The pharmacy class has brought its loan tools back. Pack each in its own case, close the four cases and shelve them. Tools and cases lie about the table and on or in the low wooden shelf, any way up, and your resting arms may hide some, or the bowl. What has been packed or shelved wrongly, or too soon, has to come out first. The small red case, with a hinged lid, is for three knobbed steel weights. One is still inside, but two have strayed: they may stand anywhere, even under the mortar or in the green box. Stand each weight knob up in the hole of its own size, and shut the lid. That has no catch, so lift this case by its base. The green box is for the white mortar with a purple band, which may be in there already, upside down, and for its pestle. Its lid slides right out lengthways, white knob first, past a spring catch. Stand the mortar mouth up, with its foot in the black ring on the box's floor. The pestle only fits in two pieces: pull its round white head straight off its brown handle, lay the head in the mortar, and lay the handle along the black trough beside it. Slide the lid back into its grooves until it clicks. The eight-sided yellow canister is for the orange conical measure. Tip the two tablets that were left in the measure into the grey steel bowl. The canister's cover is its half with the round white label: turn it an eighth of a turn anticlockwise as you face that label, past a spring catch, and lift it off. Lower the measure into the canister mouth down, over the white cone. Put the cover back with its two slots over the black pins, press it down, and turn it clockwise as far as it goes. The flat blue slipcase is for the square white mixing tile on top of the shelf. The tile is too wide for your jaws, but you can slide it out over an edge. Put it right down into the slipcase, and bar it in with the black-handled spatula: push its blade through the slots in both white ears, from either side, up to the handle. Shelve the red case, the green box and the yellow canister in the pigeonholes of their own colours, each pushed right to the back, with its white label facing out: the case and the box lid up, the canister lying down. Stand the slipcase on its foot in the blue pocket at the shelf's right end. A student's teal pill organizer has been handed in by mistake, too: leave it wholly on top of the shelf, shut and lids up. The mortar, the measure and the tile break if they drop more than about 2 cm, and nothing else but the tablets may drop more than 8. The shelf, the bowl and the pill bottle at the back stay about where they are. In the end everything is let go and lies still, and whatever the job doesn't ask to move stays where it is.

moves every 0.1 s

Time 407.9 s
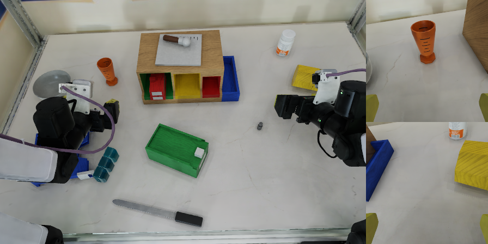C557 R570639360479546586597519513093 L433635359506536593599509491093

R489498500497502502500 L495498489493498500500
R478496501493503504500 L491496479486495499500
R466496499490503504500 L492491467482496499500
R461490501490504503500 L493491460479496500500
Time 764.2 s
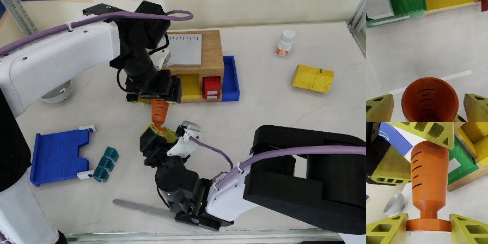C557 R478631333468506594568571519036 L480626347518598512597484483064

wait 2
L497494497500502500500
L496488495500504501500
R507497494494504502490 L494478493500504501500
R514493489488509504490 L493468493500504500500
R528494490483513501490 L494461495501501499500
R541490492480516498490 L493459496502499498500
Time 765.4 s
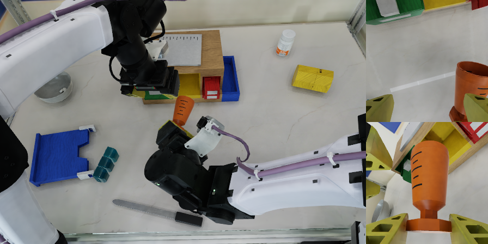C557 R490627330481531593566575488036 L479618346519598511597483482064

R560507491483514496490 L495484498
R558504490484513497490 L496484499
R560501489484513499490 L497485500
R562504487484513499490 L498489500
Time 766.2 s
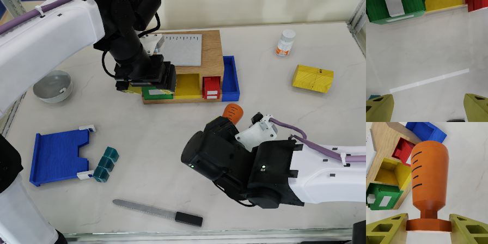C557 R519626327497557582552571453036 L478614345519597513597483483064

R561504485485512501490 L501502501
R561506483485512502490 L501502501
R558507483486511501490 L501502501
R558507482486511502490 L501502501
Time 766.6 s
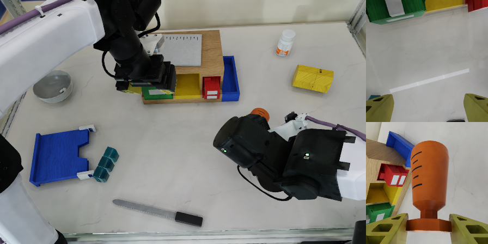C557 R531625325500565576542569441036 L478614345519597513597483483064

R558507481485511503490 L501502501
R554508481486510502490 L500502501
R554508480486510503490 L501502501
R553510479485510504490 L501502501
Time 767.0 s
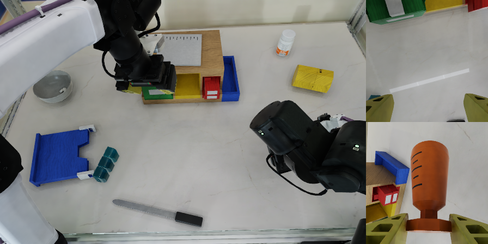C557 R546624323502573568526565429036 L478614345519597513597483483064

R548510479486509503490 L501502501
R547510478486509504490 L500502500
R547511476485509506490 L500502500
R540512477487507504490 L500502500
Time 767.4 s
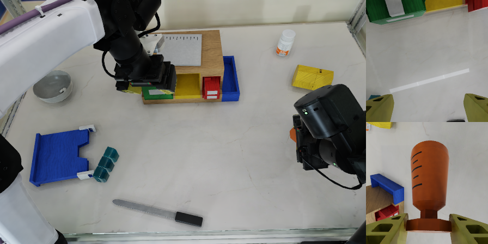C557 R558624322502578562510562422036 L478614345519597513597483483064

R539511476486506506490 L500502500
R538512475485506508490 L500502499
R546512475485510511490 L500502499
R542510473486509513490 L500502499
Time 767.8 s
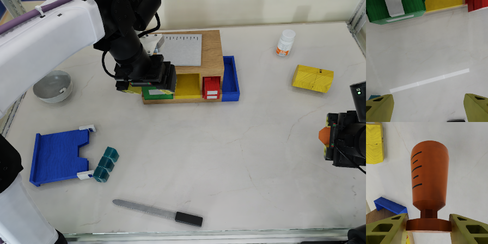C557 R575624319503584555487555417036 L478614345519597513597483483064

R533509473487508516490 L500502499
R526508475487507518490 L500502499
R520505478490508519490 L500502499
R516500482492508520490
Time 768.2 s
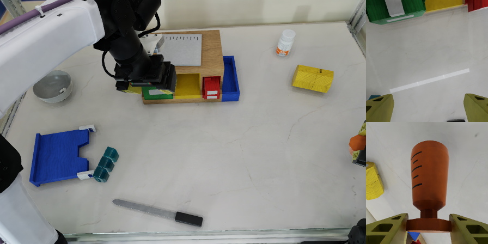C557 R589626315499588547463544418036 L478614345519597513597483483064

R512498485494509521490
R511497486495511522490 L500502499
R507496487496512522490
R505496487496513523490
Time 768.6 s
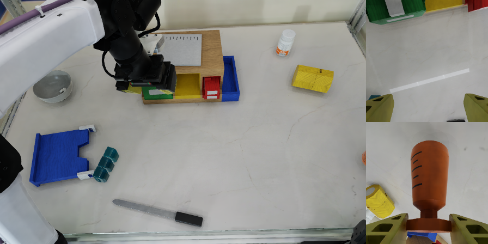C557 R599627313491589544441531426036 L478614345519597513597483483064

R501494489497513523490
R498494489498514523490
R494494490498515523490
R493494491499516524490
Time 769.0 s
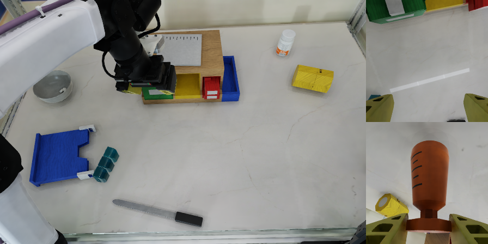C557 R604627312484587546425520437036 L478614345519597512597483483064

R492495492499516523490
R492496493499516522490
R488499494499512518490
R486502495499508515490
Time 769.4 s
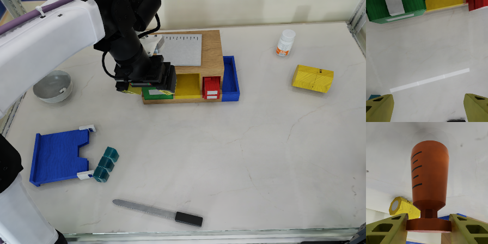C557 R607628311480584550416511447036 L478614345519597512597483483064

R485504495499505512490
R485505494499504511490
R485507493498503510490
R486508494498502509490
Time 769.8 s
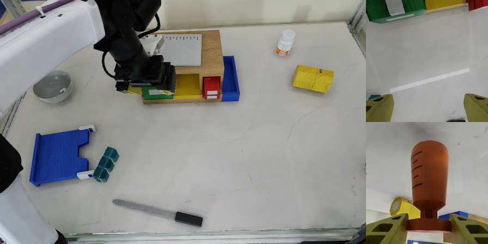C557 R606629311478583551414507450036 L478614345519597512597483483064

R486510494498502509490
R486508494498502508490
R486505494499502508490
R487502495499502507490
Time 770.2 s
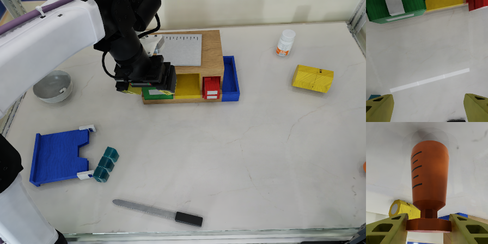C557 R606631311477583551414507450036 L478614345519597512597483483064

R486501495499502507490
R486501495499502507490
R486501494498502508490
R487500495499501507490
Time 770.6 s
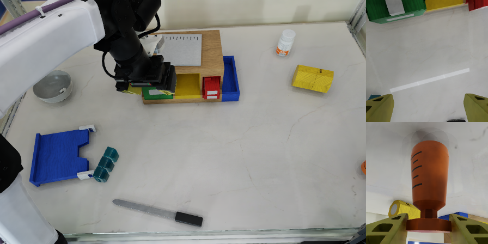C557 R605632311476583551413505451036 L478614345519597512597483483064

R489499495499501505490
R491499495498501504490
R493499496498501503490
R496499497
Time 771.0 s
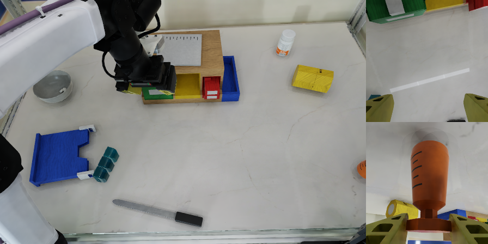C557 R603632310473582551413501452036 L478614345519597512597483483064

R498500499
hold
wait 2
R502505501
R502512501501499499490
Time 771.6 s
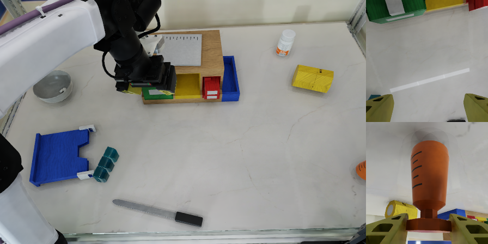C557 R602632309472582550412499452036 L478614345519597512597483483064

R502515501
R504516503
R507513505502499497490
R508512505502499497490
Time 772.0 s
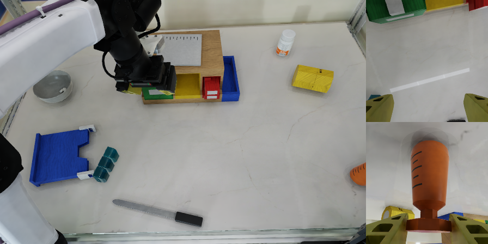C557 R601636308471582549412497452036 L478614345519597512597483483064

R508509505502499497490
R508506505502499497490
R508504505502499497490
R507504505502499497490
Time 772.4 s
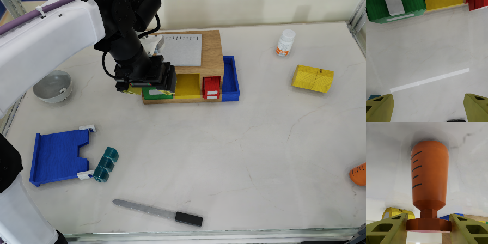C557 R601637308471582549412498452036 L478614345519597512597483483064

R507504504502499497522
R506504504502499497522
R505503503501499498520
R504502502
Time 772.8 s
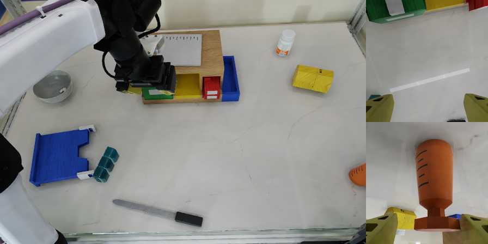C557 R602638309472582550412499452056 L478614345519597512597483483064

R502501501
hold
R502488495501497497500
R503475490502494496500
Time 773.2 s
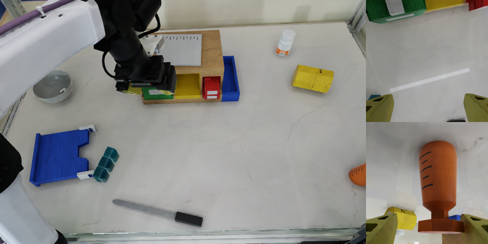C557 R603637309473582550413501450056 L478614345519597512597483483064

R504465482501494497500
R502459476500494499500
R487468477497490502500
R472479480494486505500
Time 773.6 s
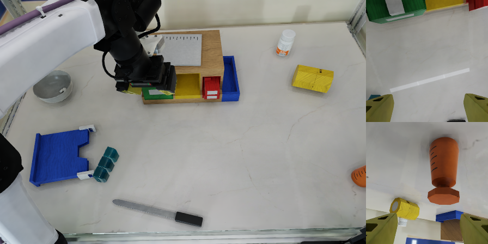C557 R607628304474582551415506447056 L478614345519597512597483483064

R469486500493482505537
R474487518493482503537
R485489521494486501519
R494493526494491501500
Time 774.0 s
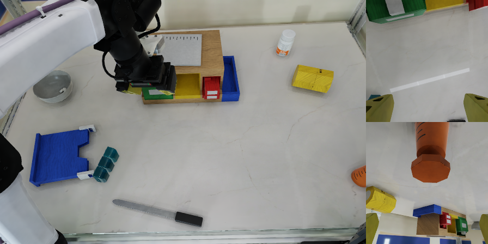C557 R599625310462582542428502430092 L478614345519597512597483483064

R501496530495494500500
R504496540496493498500
R506496530498496497500
R508497531498496496500
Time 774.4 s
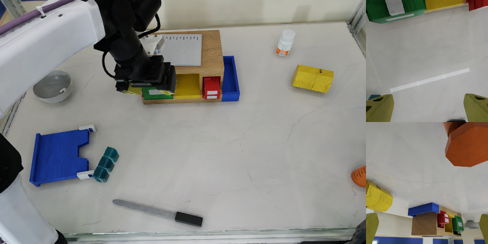C557 R599625320457583536435500424092 L478614345519597512597483483064

R508498534498496496500
R507499543497493497500
R507500546498493497500
R508500546498494496500
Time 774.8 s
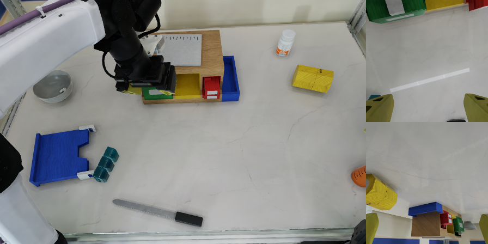C557 R601626333455583532442500418092 L478614345519597512597483483064

R507501544498494496500
R506502544498493496500
R506503544497493496500
R506504542496493497500
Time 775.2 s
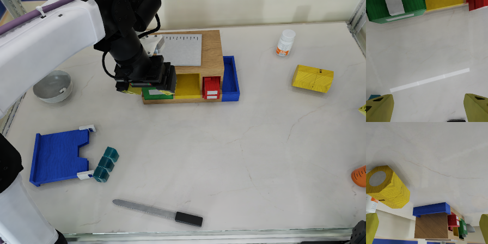C557 R603627349454584529449502414092 L478614345519597512597483483064

R504505540496492497500
R503507536494492498500
R500508531493491498500
R500510530493491498500
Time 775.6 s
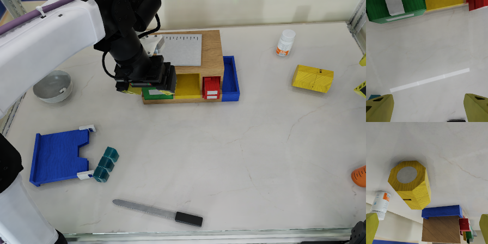C557 R607629365454585527456505410092 L478614345519597512597483483064

R499510525493491499500
R498510519492492499500
R496512512492493499500
R494512507492494499500
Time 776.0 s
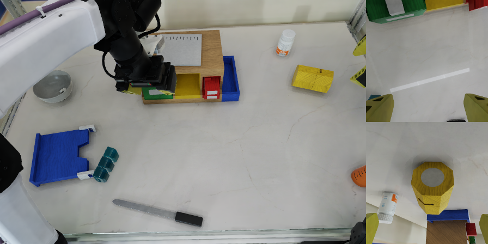C557 R609631376453585524462506408092 L478614345519597512597483483064

R493512503492495499500
R493510500493496499500
R492511497493497499500
R491511495493498499500
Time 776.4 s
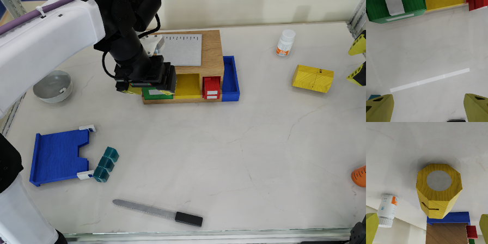C557 R608633378453585522465505407092 L478614345519597512597483483064

R491512496494499499500
R492511496494499499500
R492514496494499499500
R492516496494499499500
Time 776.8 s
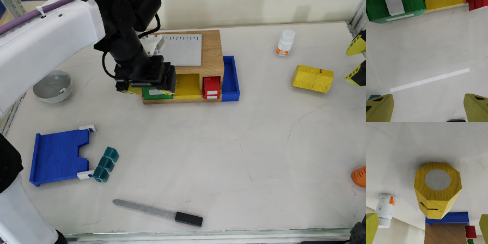C557 R607634378452585521466504406092 L478614345519597512597483483064

R491517496494499499500
R492515497494500499500
R494512498495500498500
R496511498496500498500
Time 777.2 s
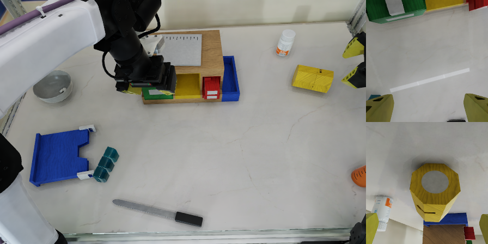C557 R605636378452585520466503406092 L478614345519597512597483483064

R497510497495500498500
R497509497495500498500
R497508498496500498500
R497507498496501499500
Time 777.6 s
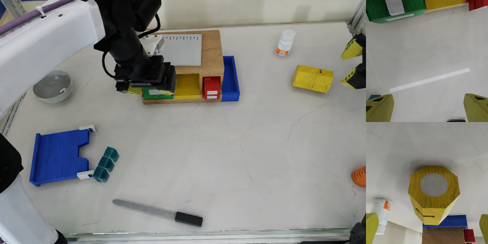C557 R605637378453586519467502406092 L478614345519597512597483483064

R498506498496501500500
R500505498
R500502498
R500498499
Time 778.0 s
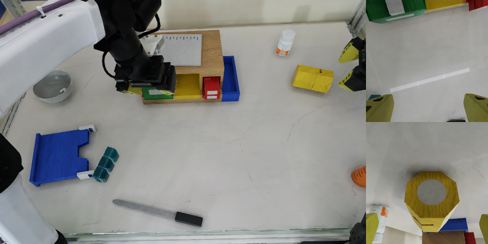C557 R605639377453587516466499406092 L478614345519597512597483483064

R500495499
R500495499
R500495499
R499496499
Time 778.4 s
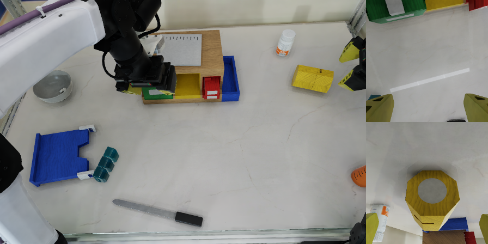C557 R605639378453587517466500406092 L478614345519597512597483483064

R499497499
hold
hold
hold
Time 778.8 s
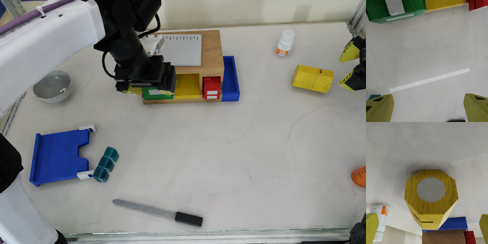C557 R605638377453587516466499406092 L478614345519597512597483483064

hold
R494505502501502501500
R487511504500504502500
R488510505501503502500
R488507510504502500500
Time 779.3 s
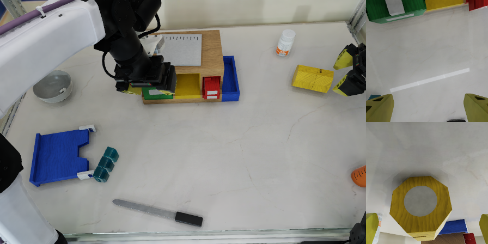C557 R602643376452587512464493407092 L478614345519597512597483483064

R491504513507501499500
R492504510506501500500
R494502511507500499500
R495499512508500499500
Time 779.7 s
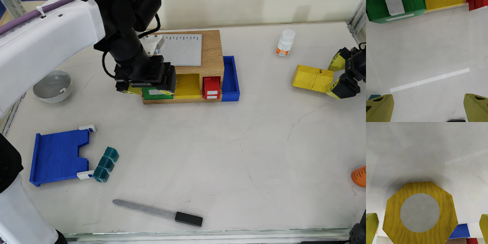C557 R599647376452587512464493407092 L478614345519597512597483483064

R495499511507499499500
R496497509507499499500
R496497509507499499500
R496500508506499499500
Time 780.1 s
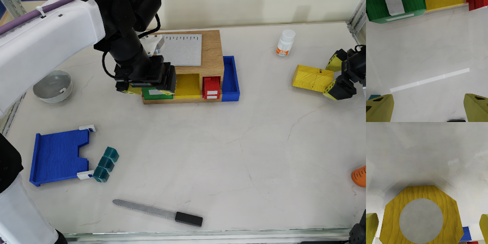C557 R598649377452587513464494407092 L478614345519597512597483483064

R496500508506498498500
R497498508506498498500
R498497507506499499500
R499497506506499499500
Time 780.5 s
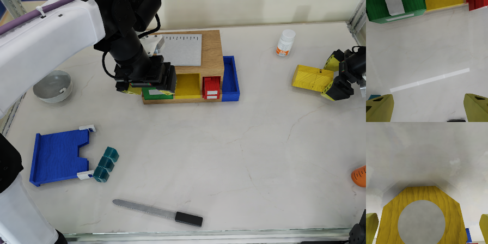C557 R597650378452587513465495406092 L478614345519597512597483483064

R500496506505499499500
R500495506506499499500
R500494507506499499500
R500494506505499499500
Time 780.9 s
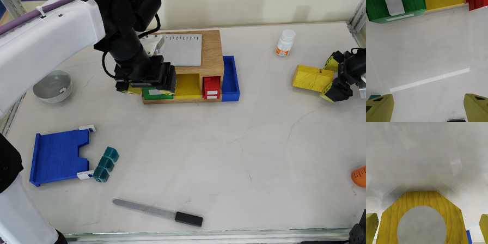C557 R597651378452587514465496406092 L478614345519597512597483483064

R500492505505499499500
R500492504504499499500
R499494502
R499497501
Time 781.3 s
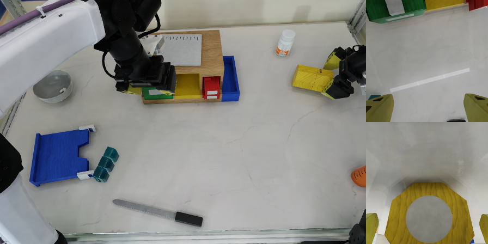C557 R598649379454587517465500406092 L478614345519597512597483483064

hold
R499501499
hold
R499501499499500501460
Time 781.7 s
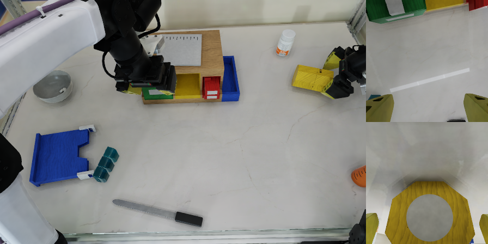C557 R598649379453587517466500406083 L478614345519597512597483483064

R499501499499500501460
R499502499499500501460
R500502499499500500460
R500502499499500500460
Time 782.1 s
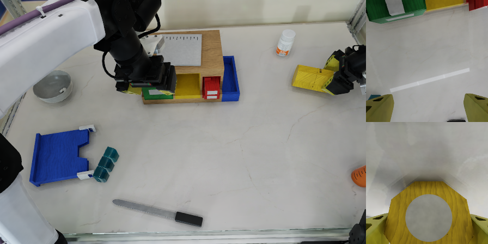C557 R597649379453587517466500406064 L478614345519597512597483483064

R500502499499500500460
R500487498501498498490 L504504499497506498500
R500472497503495495490 L509509497494513496500
R500472497503495495490 L509508498495512496500
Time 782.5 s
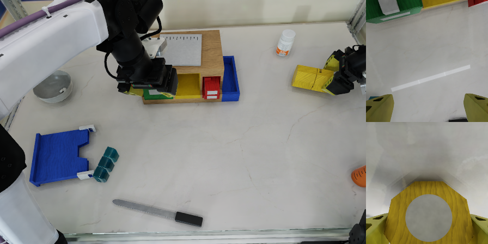C557 R597648379453587517467501406064 L478616345520598510596483480064

R488474492506492493490 L512503497495515493500
R476480486509489492490 L514495497496518489500
R478487486508490493490 L512492497497515490500
R477490489510489492490 L513492497496517488523
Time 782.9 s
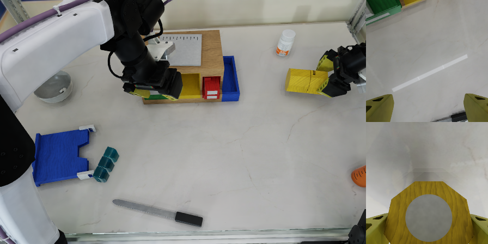C557 R588643373455588514479505402064 L481618345526596502591476466070

R479491492514488491490 L514492494496518487523
R485493492512490491490 L513492495496516488512
R481487493514489491490 L514493494497516487500
R479484495517487490490 L516492494497518485500
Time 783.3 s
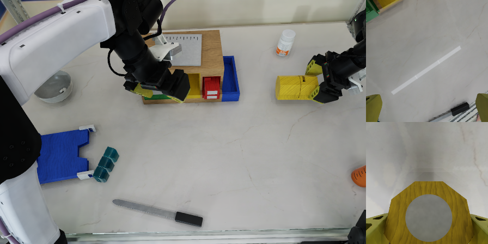C557 R580642367457589516491513401064 L485618344534594494583467455087

R484487496515490491490 L514492495497515487500
R481485494515489491490 L515493495497516485500
R480485495517488490490 L516494494497517484500
R484488496515490491490 L514494494497514485500
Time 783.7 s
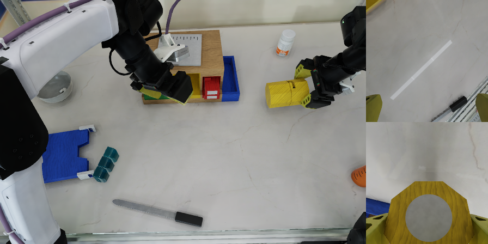C557 R572639362460590519504522403064 L488619343542590487573459446087

R480485494516489491490 L515494495497514484500
R479485496518489491490 L516493494497515482500
R483488497516491492490 L514492495498513484500
R480485496518490493490 L515492495498514482500
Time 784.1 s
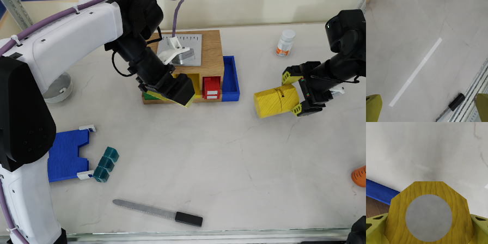C557 R561635354462590522520531407064 L491620342550584479559449438087

R478484497519489493490 L516491494499514481500
R482486498518491494490 L515491495499512482500
R478483498519490494490 L515491495499512481500
R477483499520491494490 L516492495499513479500
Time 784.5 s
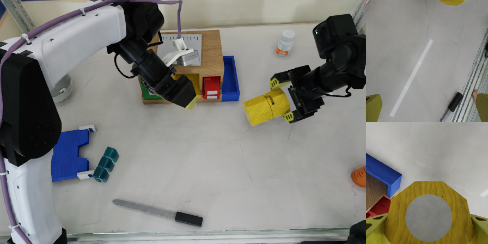C557 R553633348462588527533540415064 L495621341558577472544442432087

R479485500518492495490 L515492496499511481500
R476483499519491496490 L516492496500511480500
R475482500521491496490 L517490495501510478500
R478483501520493496490 L515489496501509479500
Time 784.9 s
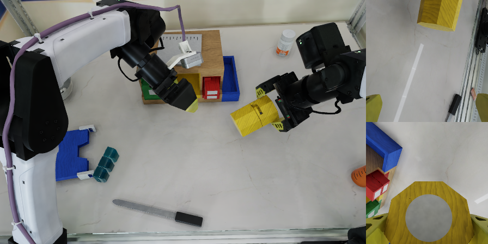C557 R543630342461587531546548425064 L498621340565568467529437428087

R479482502519493498490 L517492496501509477500
R482482506519495499490 L517496497500508477500
R487485509517497499490 L515497498500507479500
R488485510516498499490 L516498497500505480500
